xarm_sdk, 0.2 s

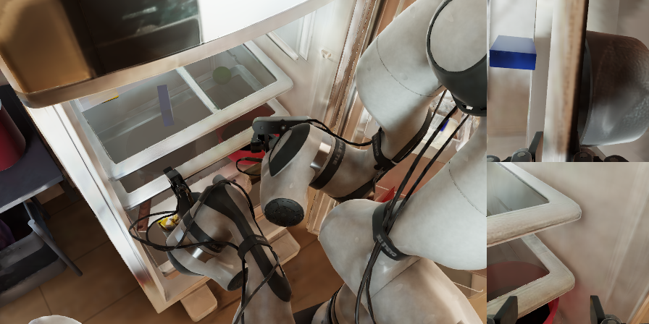R 464 -299 -45, 80 -37 -48, -38 -92 8, 67. L 481 -16 -126, 95 18 -27, -24 -14 -96, 28. Camera -104 8 808, 51 -18 -84, -34 -94 0
right.set_servo_cartesian([463.9, -299.3, -45.1, 170.7, -61.0, -14.0])
right.set_gripper_position(635)
left.set_servo_cartesian([480.5, -16.2, -126.2, -105.5, -4.8, -77.6])
left.set_gripper_position(263)

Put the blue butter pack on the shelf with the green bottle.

right.set_servo_cartesian([463.3, -288.7, -44.0, 175.3, -62.6, -18.9])
right.set_gripper_position(631)
left.set_servo_cartesian([466.8, -24.8, -125.3, -105.2, -5.3, -80.3])
left.set_gripper_position(0)
